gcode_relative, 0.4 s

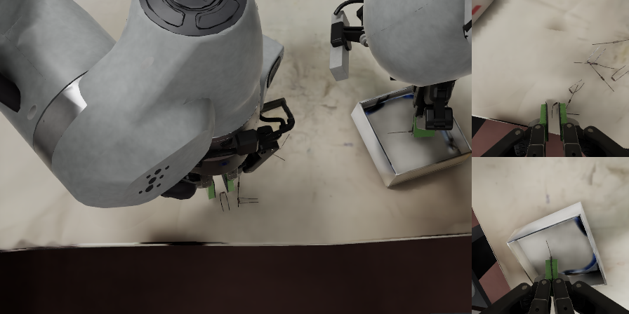R 286 -208 42, -24 -8 -97, 97 -9 -23, 1. L 223 32 35, 0 0 -100, 29 -96 0, 16. Camera -14 2 689, 38 1 -93, -1 -100 -2

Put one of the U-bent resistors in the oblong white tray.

T1 G91 G1 X0.0 Y0.0 Z0.0 A0.0 B0.0 C0.0 S0.0
T2 G91 G1 X0.0 Y-0.1 Z-6.2 A0.0 B0.0 C0.0 S16.7
